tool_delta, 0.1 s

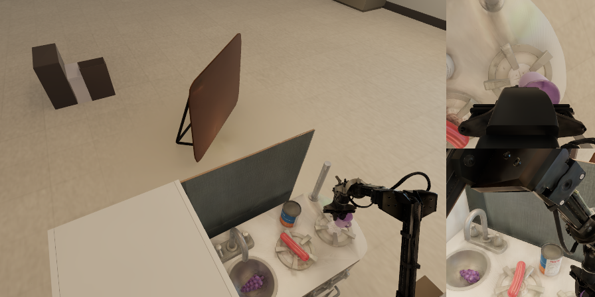R 382 807 483, 12 99 -2, 99 -12 -7, 6. Camera 891, 0 71 71, 100 0 0

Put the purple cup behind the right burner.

R526474499501500498494
